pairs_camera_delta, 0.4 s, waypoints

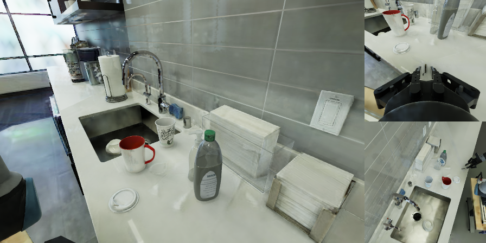R -120 286 357, 28 26 92, 93 14 -33, 28. Camera 461, -2 -89 -45

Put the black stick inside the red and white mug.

position x=+5 y=+21 z=+20 rotation rx=+0.0 ry=-1.1 rz=-0.5 grip=+1
